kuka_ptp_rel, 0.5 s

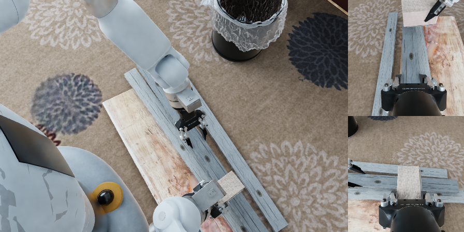R joints -18 44 -69 108 93 8 61, 351 -168 146, 50 -3 -87, -6 -100 0, 59. L joints -16 -69 108 -67 -56 -3 20, 420 -2 85, -4 -50 -87, -99 13 -3, 48. Camera 156 -204 1128, 23 29 -93, 78 -63 0

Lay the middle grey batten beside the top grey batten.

R: GRIP(48.0)
L: PTP_REL {A1 6.96, A2 -9.05, A3 -1.85, A4 24.83, A5 -0.30, A6 -8.23, A7 9.96}
L: GRIP(4.3)
